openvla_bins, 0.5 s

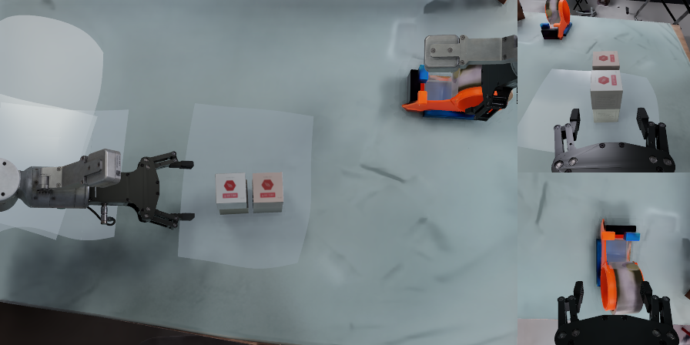R 309 -126 1143, -24 10 96, 4 -99 12, 68. L -108 26 1151, 96 3 29, 4 97 -24, 68. Camera 1213, 0 -24 -97

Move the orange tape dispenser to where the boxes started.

142 121 132 129 144 128 255 128 128 128 128 128 128 254
